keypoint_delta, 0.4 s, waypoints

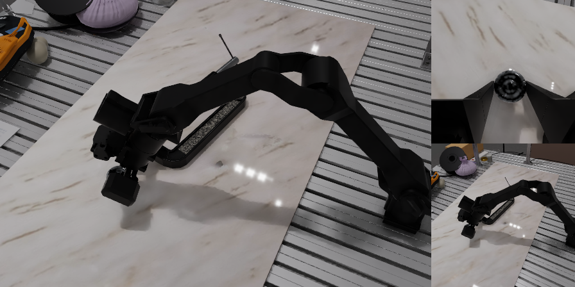R -225 715 555, -53 84 8, 16 0 99, 49. Camera 737, -3 74 67, 100 4 0

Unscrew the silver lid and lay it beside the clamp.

R500508497500500507500500497
